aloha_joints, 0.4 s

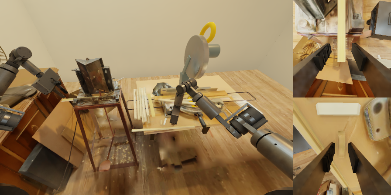R joints 160 -77 -137 -49 44 107 -33, 623 -192 13, 0 0 -100, 95 -31 0, 26. L joints 11 43 -44 -54 -77 104 61, 713 560 190, 6 -42 -91, -99 -15 0, 42. Torso joints 0. Base. Camera 60 -3 747, 75 0 -66, 1 -100 0
[0.200, 0.759, -0.775, -0.940, -1.337, 1.819, 1.068, 0.44, 2.788, -1.339, -2.399, -0.847, 0.762, 1.862, -0.572, 0.27, 0.000, 0.000, 0.000, 0.000]

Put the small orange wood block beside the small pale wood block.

[0.200, 0.759, -0.775, -0.940, -1.337, 1.819, 1.068, 0.44, 2.795, -1.349, -2.342, -0.866, 0.711, 1.915, -0.584, 0.27, 0.000, 0.000, 0.000, 0.001]
